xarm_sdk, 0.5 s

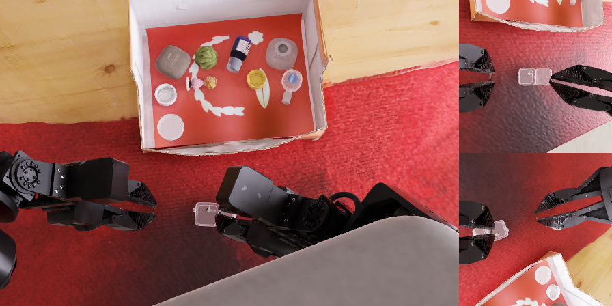R 277 17 73, 27 51 -82, 88 -47 0, 6. L 297 126 50, -8 -57 -82, -99 14 0, 11. Camera 152 21 907, 25 -3 -97, -11 -99 0
right.set_servo_cartesian([276.9, 17.1, 72.7, -179.8, -35.2, 61.6])
right.set_gripper_position(57)
left.set_servo_cartesian([297.3, 125.8, 49.5, -179.8, -35.1, -98.2])
left.set_gripper_position(102)

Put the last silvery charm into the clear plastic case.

right.set_servo_cartesian([276.6, 29.3, 45.9, -180.1, -34.8, 64.9])
right.set_gripper_position(0)
left.set_servo_cartesian([297.5, 125.9, 49.7, -179.9, -35.1, -98.2])
left.set_gripper_position(0)
